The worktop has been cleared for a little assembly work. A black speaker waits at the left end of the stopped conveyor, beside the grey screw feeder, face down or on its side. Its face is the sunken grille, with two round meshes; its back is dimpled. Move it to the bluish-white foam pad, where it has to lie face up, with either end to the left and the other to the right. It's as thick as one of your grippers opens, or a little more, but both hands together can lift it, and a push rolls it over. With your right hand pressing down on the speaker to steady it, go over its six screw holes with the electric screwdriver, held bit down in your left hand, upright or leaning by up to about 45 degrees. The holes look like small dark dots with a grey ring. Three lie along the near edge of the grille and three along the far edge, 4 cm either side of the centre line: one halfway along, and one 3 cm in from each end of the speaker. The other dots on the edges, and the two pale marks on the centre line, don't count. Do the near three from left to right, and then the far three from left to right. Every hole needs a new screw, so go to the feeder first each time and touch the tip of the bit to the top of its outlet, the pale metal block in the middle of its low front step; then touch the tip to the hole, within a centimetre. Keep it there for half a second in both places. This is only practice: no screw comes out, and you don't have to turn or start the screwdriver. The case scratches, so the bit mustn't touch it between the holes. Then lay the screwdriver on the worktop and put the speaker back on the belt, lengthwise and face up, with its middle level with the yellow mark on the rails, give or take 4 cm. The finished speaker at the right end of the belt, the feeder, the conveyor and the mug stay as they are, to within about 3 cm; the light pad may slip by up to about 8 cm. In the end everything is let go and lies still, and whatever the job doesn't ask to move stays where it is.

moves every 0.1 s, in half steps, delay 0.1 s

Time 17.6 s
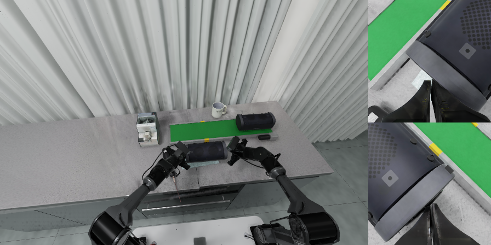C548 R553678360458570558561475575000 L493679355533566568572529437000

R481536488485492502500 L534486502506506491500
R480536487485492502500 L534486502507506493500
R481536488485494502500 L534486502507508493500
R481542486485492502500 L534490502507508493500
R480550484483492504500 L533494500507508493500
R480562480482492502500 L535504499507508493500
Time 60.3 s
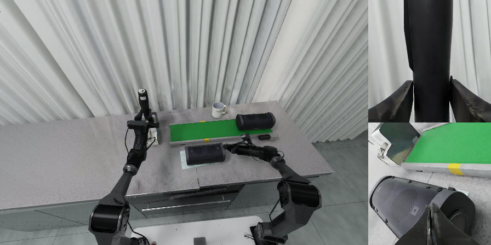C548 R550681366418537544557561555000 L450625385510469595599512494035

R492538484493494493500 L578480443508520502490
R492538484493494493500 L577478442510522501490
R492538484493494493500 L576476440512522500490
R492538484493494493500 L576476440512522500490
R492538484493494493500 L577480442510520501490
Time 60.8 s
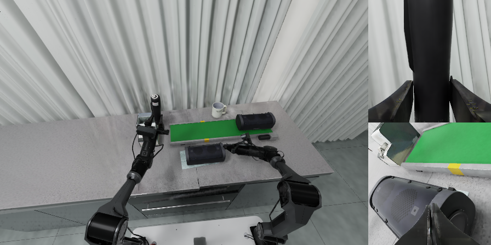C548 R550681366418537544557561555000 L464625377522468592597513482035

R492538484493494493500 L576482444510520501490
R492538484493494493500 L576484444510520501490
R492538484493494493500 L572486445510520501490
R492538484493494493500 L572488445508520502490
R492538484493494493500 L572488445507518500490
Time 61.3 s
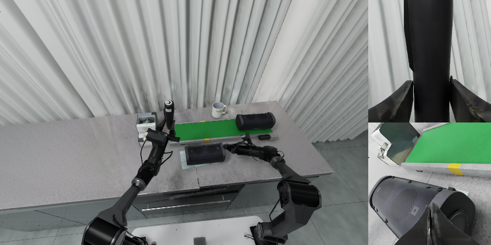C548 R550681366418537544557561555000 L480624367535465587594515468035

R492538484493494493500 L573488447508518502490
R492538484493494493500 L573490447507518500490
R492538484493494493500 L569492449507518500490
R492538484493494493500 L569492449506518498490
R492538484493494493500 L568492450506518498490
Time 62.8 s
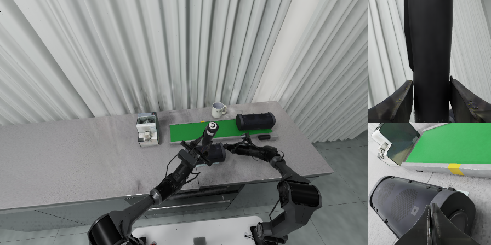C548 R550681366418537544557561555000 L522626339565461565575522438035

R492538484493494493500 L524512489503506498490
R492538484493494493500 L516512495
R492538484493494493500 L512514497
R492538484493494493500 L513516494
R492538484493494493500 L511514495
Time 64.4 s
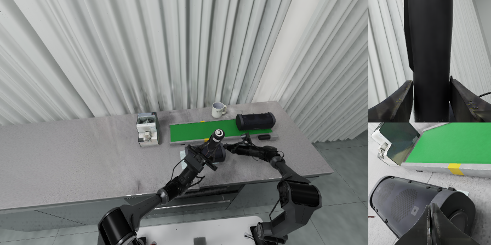C548 R550681366418537544557561555000 L526632338567459563574523437035

R492538484493494493500 L501502502
R492538484493494493500 L502506503
R492538484493494493500 L505510504498500501490
R492538484493494493500 L506514506497500502490
R492538484493494493500 L506516506495500503490
R492538484493494493500 L506516506495500503490
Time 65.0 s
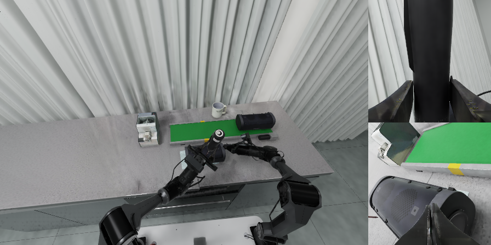C548 R550681366418537544557561555000 L527633339567460563574523437035

R492538484493494493500 L507518507496500505490
R492538484493494493500 L507520507494500506490
R492538484493494493500 L509522506494502506490
R492538484493494493500 L509522506494502506490
R492538484493494493500 L509522506494500506490
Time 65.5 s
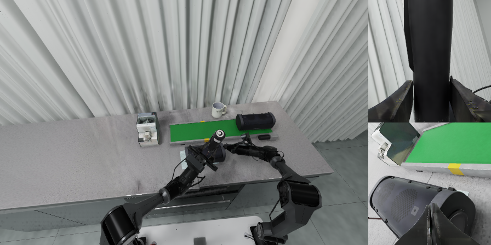C548 R550681366418537544557561555000 L527636340567462563574523436035

R492538484493494493500 L512524507494502506490
R492538484493494493500 L500500500500500500490
R492538484493494493500
R492538484493494493500
R492538484493494493500
R492538484493494493500 L501504502
R492538484493494493500 L501504502
R492538484493494493500 L501504502
R492538484493494493500
R492538484493494493500
R492538484493494493500
R492538484493494493500
R492538484493494493500
R492538484493494493500
R492538484493494493500
R492538484493494493500
R492538484493494493500 L498494501
R492538484493494493500 L496484500497502499490
R492538484493494493500 L492462498496502498490
R492538484493494493500 L488440493495502496490
R492538484493494493500 L475426497498500494490
R492538484493494493500 L458412501503494493490
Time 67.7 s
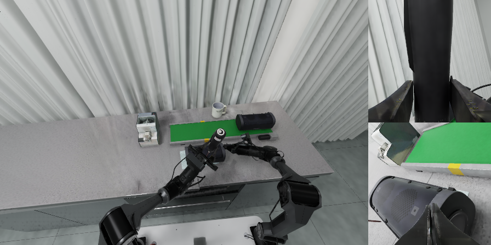C548 R550681366418537544557561555000 L527634340568465565573521435035

R492538484493494493500 L439422515504490491490
R492538484493494493500 L430438523505486492490
R492538484493494493500 L423456532503484493490
R492538484493494493500 L423468535501482494490
R492538484493494493500 L423474535501482497490
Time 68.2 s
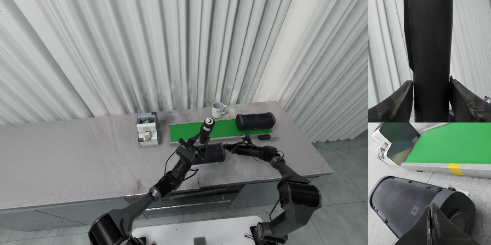C548 R550681366418537544557561555000 L516625346561463570579519442035

R492538484493494493500 L423480535501482497490
R492538484493494493500 L424484537501482497490
R492538484493494493500 L425484536501482497490
R492538484493494493500 L425484536499484498490
R492538484493494493500 L426484533499484498490
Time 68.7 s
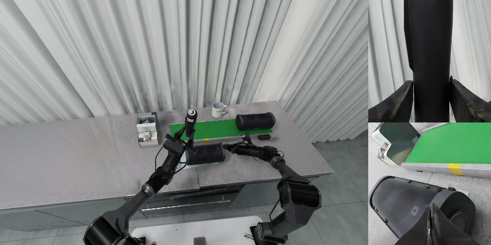C548 R550681366418537544557561555000 L500624355549463579587517453035

R492538484493494493500 L424482534501484497490
R492538484493494493500 L426482533501482497490
R492538484493494493500 L425480536501482497490
R494538483493494493500 L427480535501482497490
R492538484493494493500 L427476537501482497490
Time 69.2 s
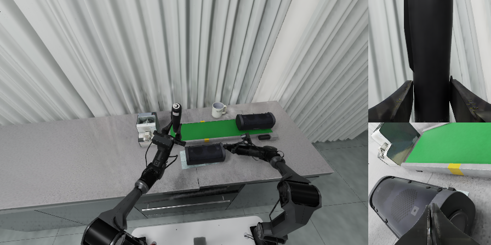C548 R550681366418537544557561555000 L483624365537465586593515466035

R492538484493494493500 L428478539502482499490
R492538484493494493500 L429480541502482499490
R492538484493494493500 L429484541502484499490
R492538484493494493500 L429484541501484497490
R492538484493494493500 L429482541501482497490
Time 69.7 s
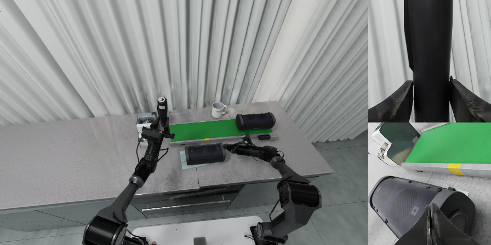C548 R550681366418537544557561555000 L469624373526465590596513477035

R492538484493494493500 L429480541501482497490
R492538484493494493500 L428478539502482499490
R492538484493494493500 L423476539502480499490
R492538484493494493500 L422474538501480497490
R492538484493494493500 L429476533502482496490
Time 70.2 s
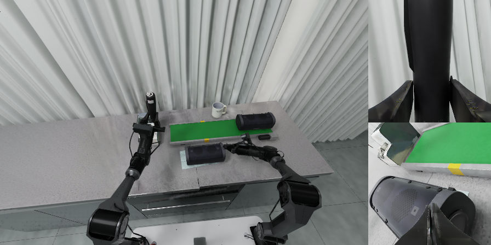C548 R550681366418537544557561555000 L455625382514468594599513489035

R494538483493494493500 L436476526503484498490
R492538484493494493500 L446476520504488500490
R492538484493494493500 L458480512506490498490
R492538484493494493500 L468480506507492500490
R492538484493494493500 L475480502507494500490
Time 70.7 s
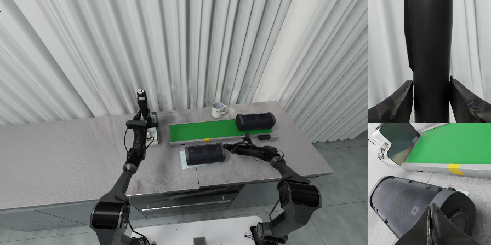C548 R550681366418537544557561555000 L444628389505471595599511498035

R492538484493494493500 L477474498510494501490
R492538484493494493500 L480466494512494500490
R492538484493494493500 L485460491514496500490
R492538484493494493500 L488462489514496500490
R492538484493494493500 L487464487514498500490
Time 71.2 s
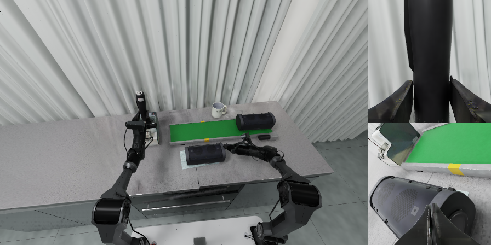C548 R550681366418537544557561555000 L440632392503473596599511500035

R492538484493494493500 L490466488514498500490
R492538484493494493500 L490466488512498500490
R492538484493494493500 L494468487510498501490
R492538484493494493500 L496468486510498501490
R492538484493494493500 L496468486510498501490
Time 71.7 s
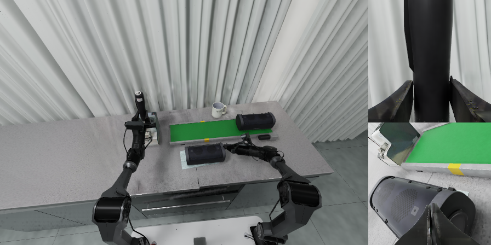C548 R550681366418537544557561555000 L439631392502471596599511501035

R492538484493494493500 L496468486510500501490
R492538484493494493500 L496468486510500501490
R492538484493494493500 L496470486507498500490
R492538484493494493500 L500474488506500501490
R492538484493494493500 L501478490
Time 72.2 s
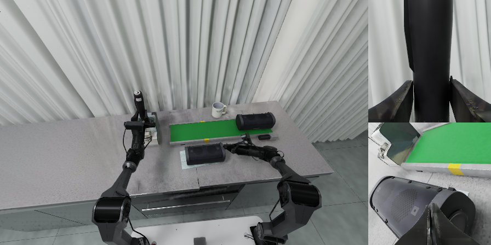C548 R550681366418537544557561555000 L439629391502468595599511502035

R492538484493494493500 L501486494
R492538484493494493500 L501494497
R492538484493494493500
R492538484493494493500
R494538483493494493500
R494538483493494493500 L500502504
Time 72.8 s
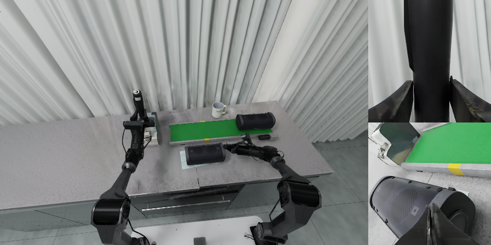C548 R550681366418537544557561555000 L439628390502467594599511502035

R492538484493494493500 L500506504498500501490
R492538484493494493500 L500512507
R494538483493494493500 L499516510496498500490
R492538484493494493500 L500520512
R492538484493494493500 L500526514493500500490
R492538484493494493500 L501530516492500498490
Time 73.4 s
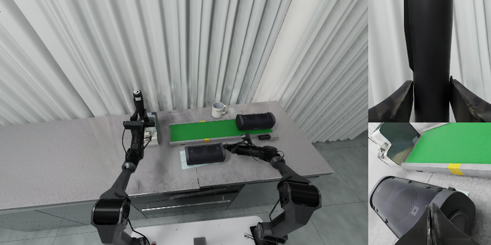C548 R550681366418537544557561555000 L439628390502467595599512502035

R494538483493494493500 L501530516492500498490
R492538484493494493500 L501532516490500499490
R492538484493494493500 L501532516490500499490
R492538484493494493500 L501534516490500499490
R492538484493494493500 L501534516490500499490
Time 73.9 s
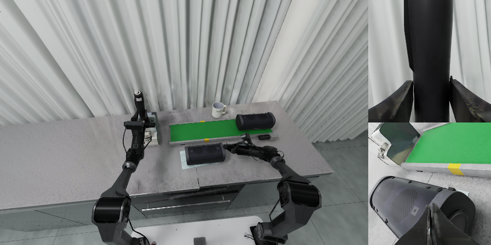C548 R550681366418537544557561555000 L439631392502470595599512502035

R492538484493494493500 L501534516490500499490
R494538483493494493500 L501534516490500499490
R492538484493494493500 L502536518490500499490
R492538484493494493500 L501540521488500500490
R492538484493494493500 L501544521487500499490
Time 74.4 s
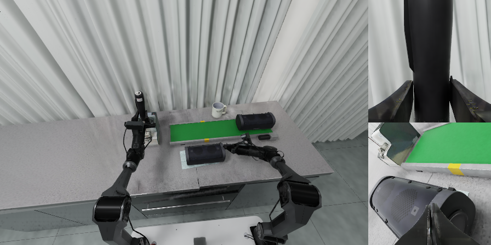C548 R550681366418537544557561555000 L439632392502471596599512502035

R492538484493494493500 L500500500500500500490
R492538484493494493500 L500500500
R494538483493494493500 L501504502
R494538483493494493500 L501504502
R492538484493494493500 L501506502
R492538484493494493500 L499506503
R494538483493494493500 L499506503
R492538484493494493500 L499506503
R492538484493494493500 L499506503
R494538483493494493500 L499506503
R492538484493494493500 L499506503
R492538484493494493500 L499506503
R494538483493494493500 L501504502
R494538483493494493500 L501504502
R492538484493494493500 L501504502
R492538484493494493500 L501504502
R492538484493494493500 L499504503
R492538484493494493500 L501504502
R492538484493494493500
R492538484493494493500
R492538484493494493500
R492538484493494493500
R492538484493494493500 L500494496502500499490
R492538484493494493500 L499484491
R494538483493494493500 L505464482506502498490
R492538484493494493500 L512444474508502497490
R492538484493494493500 L533436467508508497490
R494538483493494493500 L550432459508512497490
R492538484493494493500 L571444455510516496490
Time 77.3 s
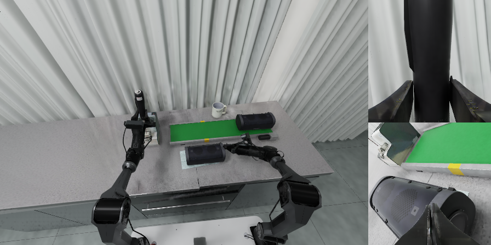C548 R550681366418537544557561555000 L441627390504470595599512500035

R492538484493494493500 L583460452508520497490
R492538484493494493500 L585476451505522497490
R492538484493494493500 L582488450505522497490
R494538483493494493500 L580488451505522497490
R492538484493494493500 L583486452508522497490
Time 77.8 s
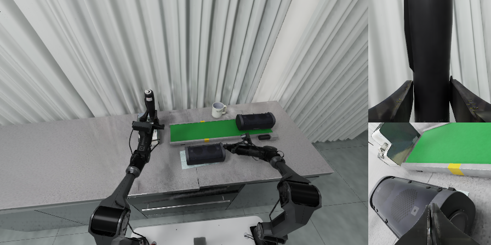C548 R550681366418537544557561555000 L456624383515467593599511488035

R492538484493494493500 L584484449508522497490
R492538484493494493500 L584486449508522497490
R492538484493494493500 L584486449508522497490
R494538483493494493500 L582488450507520496490
R492538484493494493500 L580490451505520497490
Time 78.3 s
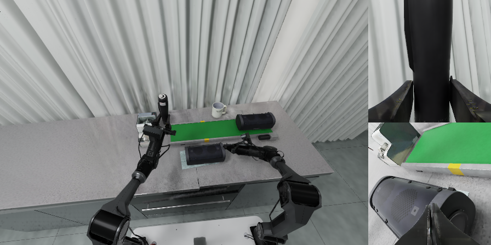C548 R550681366418537544557561555000 L476623374529464589596510473035

R492538484493494493500 L579490452505520497490
R494538483493494493500 L577492453505520497490
R492538484493494493500 L577492453505520497490
R492538484493494493500 L577492453505520497490
R494538483493494493500 L577494453505520497490
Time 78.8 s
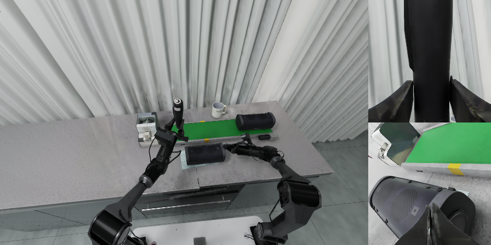C548 R550681366418537544557561555000 L491623367540462583591510460035

R492538484493494493500 L577496453505518497490
R492538484493494493500 L576498456503518498490
R494538483493494493500 L579502460503518498490
R492538484493494493500 L580504461502520499490
R492538484493494493500 L581502463503520498490
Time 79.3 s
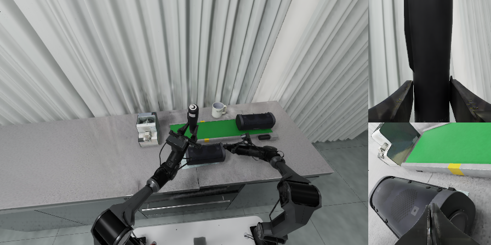C548 R550681366418537544557561555000 L507622358551459576585510448035

R492538484493494493500 L581498460503520498490
R494538483493494493500 L580494458505520497490
R492538484493494493500 L582492457506520498490
R492538484493494493500 L581492456506520498490
R492538484493494493500 L581492456506520498490
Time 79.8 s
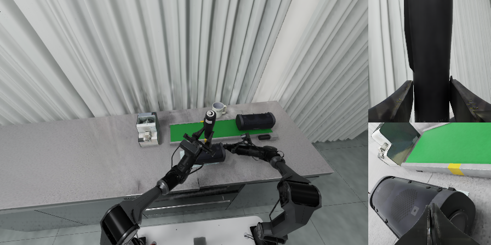C548 R550681366418537544557561555000 L524624350560458568577510437035

R492538484493494493500 L575498457506518498490
R492538484493494493500 L566502463506516498490
R494538483493494493500 L552502469504514500490
R492538484493494493500 L537508479504510500490
R492538484493494493500 L525508484504506500490
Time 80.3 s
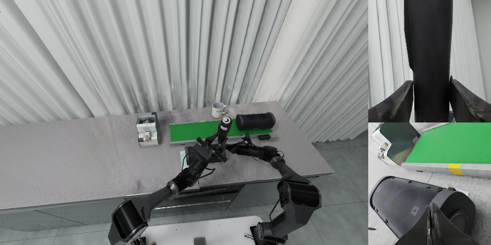C548 R550681366418537544557561555000 L537627344567458561570510430035

R494538483493494493500 L517508487504504500490
R492538484493494493500 L513504487
R492538484493494493500 L511502488
R494538483493494493500 L507498488
R492538484493494493500 L504500491
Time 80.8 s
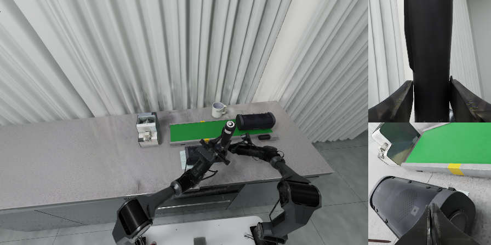C548 R550681366418537544557561555000 L541631344569458559569512428035

R492538484493494493500 L500500493
R492538484493494493500 L500504496
R492538484493494493500 L498502494
R494538483493494493500 L498500494
R492538484493494493500 L498498494
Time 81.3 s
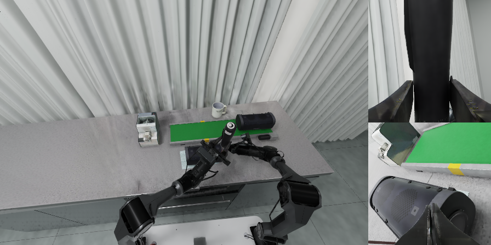C548 R550681366418537544557561555000 L541632344568457559569512428035

R492538484493494493500 L497494492
R492538484493494493500 L497494492
R494538483493494493500 L497494492
R494538483493494493500 L497494492
R492538484493494493500 L498492494
R492538484493494493500 L498490494
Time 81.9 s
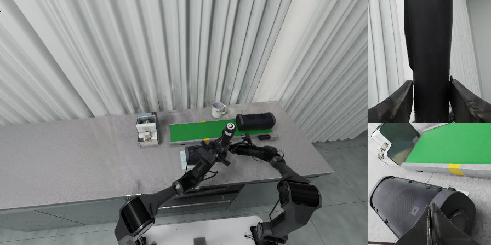C548 R550681366418537544557561555000 L541633344569457559569512428035

R492538484493494493500 L498490494
R492538484493494493500 L498492497
R494538483493494493500 L499496498
R494538483493494493500
R492538484493494493500
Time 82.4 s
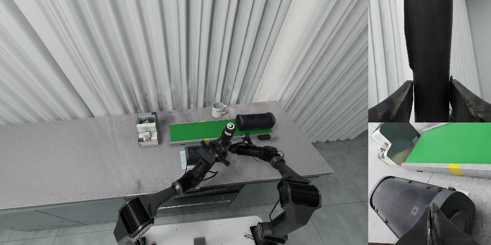C548 R550681366418537544557561555000 L541632343568456558569512428035

R494538483493494493500
R494538483493494493500 L501504502501500497490
R492538484493494493500 L503506501
R492538484493494493500 L504512502
R494538483493494493500 L509520506
R494538483493494493500 L511528510497500502490
R492538484493494493500 L512532511494500506490
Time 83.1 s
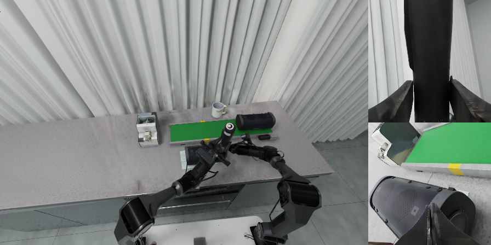C548 R550681366418537544557561555000 L541631343568454557569511428035

R492538484493494493500 L511530510494500506490
R492538484493494493500 L511528510494500506490
R492538484493494493500 L511530510494500506490
R492538484493494493500 L512534511493500507490
R492538484493494493500 L512534511493500507490
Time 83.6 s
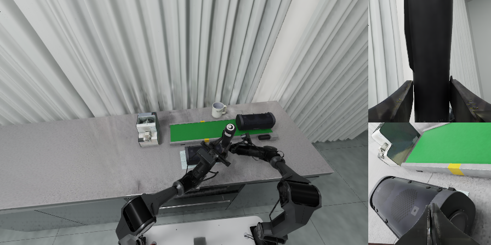C548 R550681366418537544557561555000 L542633343568455558569511428035

R494538483493494493500 L514534510493500507490
R494538483493494493500 L512536511494500509490
R492538484493494493500 L514536510492500510490
R492538484493494493500 L514538510492500510490
R492538484493494493500 L515542512492500510490
R493536485493496493500 L516546514490500511490
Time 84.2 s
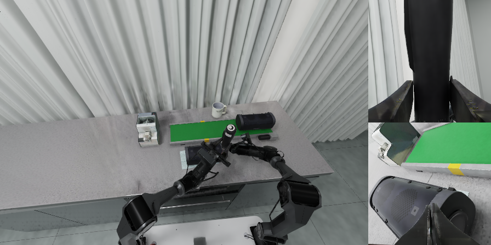C548 R550681366418537544557561555000 L542635344569456558569512428035

R493536485493496493500 L500500500500500500490
R492536484493496493500
R492536484493496493500 L501504502
R493536485493496493500 L501504502
R492536484493494493500 L501506502
R494536483493494493500 L504506502
R495536484493496493500 L503506501
R493536485493496493500 L501506502
R492536484493494493500 L501506502
R494536483493494493500 L503506501
R492536484493496493500 L501506502
R493536485493496493500 L503506501
R495536484493494493500 L501504502
R494536483493494493500 L501504502
R492536484493496493500 L501504502
R492536484493494493500 L501504502
R494536483493494493500 L501504502
R492536484491494494500 L501504502
R492536484491496494500
R494536483493496493500
R494536483493494493500
R492536484493494493500
R492536484493494493500
R494536483493494493500 L499492498
R492536484493494493500 L497482495
R492536484493494493500 L492460491500500500490
R493536485493496493500 L486438485
R495536484493494493500 L469424492502498496490
R494536483493494493500 L450408496505494492490
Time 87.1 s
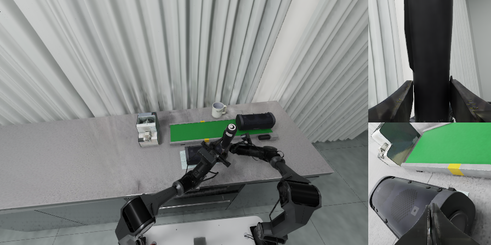C548 R550681366418537544557561555000 L542634344570460559568512428035

R492536484493494493500 L430416509506488491490
R492536484491494494500 L417430522506484491490
R495536484493496493500 L409450532503480493490
R492536484493494493500 L408470537500478496490
R492536484493494493500 L409482539499478498490
